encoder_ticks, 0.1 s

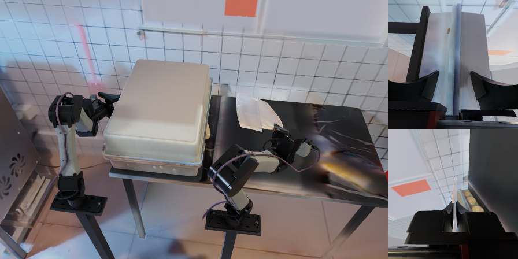R joints -45 68 31 23 -37 88, 328 -454 209, 97 -12 -21, -19 15 -97, 5. L joints 9 125 51 72 38 -90, 496 255 108, 87 -49 -2, 3 1 100, 86. Camera -557 -222 1081, 69 8 -72, 13 -99 1
1534,2821,2396,2305,1623,3049,5,2155,3468,2627,2871,2485,1023,86

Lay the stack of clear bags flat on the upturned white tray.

1628,2733,2411,2327,1684,3045,0,2155,3468,2627,2871,2486,1023,87
